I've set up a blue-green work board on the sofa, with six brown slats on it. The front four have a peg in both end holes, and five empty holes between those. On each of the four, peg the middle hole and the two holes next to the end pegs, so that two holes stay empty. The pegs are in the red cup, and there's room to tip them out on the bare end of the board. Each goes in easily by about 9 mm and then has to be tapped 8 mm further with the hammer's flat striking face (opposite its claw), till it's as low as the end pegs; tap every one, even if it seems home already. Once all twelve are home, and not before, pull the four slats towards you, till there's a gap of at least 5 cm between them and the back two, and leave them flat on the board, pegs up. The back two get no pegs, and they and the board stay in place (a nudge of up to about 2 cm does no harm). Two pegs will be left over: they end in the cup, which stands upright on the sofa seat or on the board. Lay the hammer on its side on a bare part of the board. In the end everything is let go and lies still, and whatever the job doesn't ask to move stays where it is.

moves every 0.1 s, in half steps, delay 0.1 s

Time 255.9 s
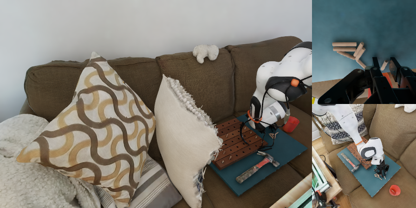C537 R697709473557582510482500598024e624573400

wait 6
R501500504
R505500505
R510500508
R514498510
R514498508
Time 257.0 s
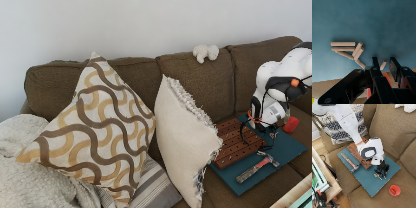C537 R697709474557582511482500598024e624573400

R511500504
R508500501
R506500499e510492508
R506502497e512492508
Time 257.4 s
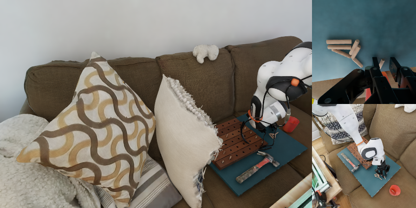C537 R698709475557582511481500598024e625573401

R506502497
R506502497
R505502495
R503502495
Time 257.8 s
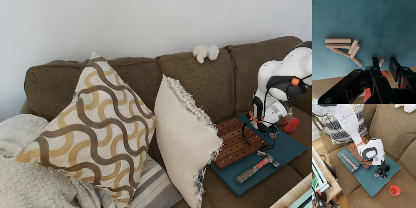C537 R699709476557581512481499598024e626573401

R499502492
R497502493
R497502493
R497502493
R497502493
R497502493
R497502493
R497502493
R497502493
R497502493
R499502496498502502476
